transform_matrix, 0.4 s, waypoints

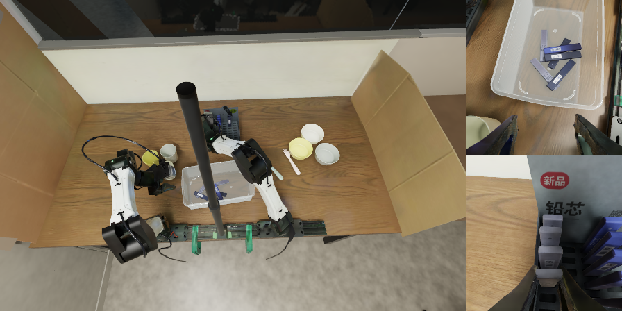R 511 62 88, 83 9 -55, 10 -99 0, 18. L 173 196 181, 18 -64 -75, -96 -28 1, 51. Camera -166 -43 1007, 48 -2 -88, -4 -100 0
right matrix: 0.548 0.104 0.830 0.511 0.056 -0.995 0.088 0.062 0.835 -0.002 -0.551 0.088; gripper: 0.018
left matrix: 0.213 -0.960 0.180 0.173 -0.715 -0.279 -0.642 0.196 0.666 0.008 -0.746 0.181; gripper: 0.051

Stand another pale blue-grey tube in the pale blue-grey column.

right matrix: 0.546 0.152 0.824 0.508 0.086 -0.988 0.125 0.072 0.834 0.003 -0.552 0.089; gripper: 0.033
left matrix: 0.212 -0.960 0.181 0.173 -0.714 -0.278 -0.642 0.196 0.667 0.007 -0.745 0.181; gripper: 0.052
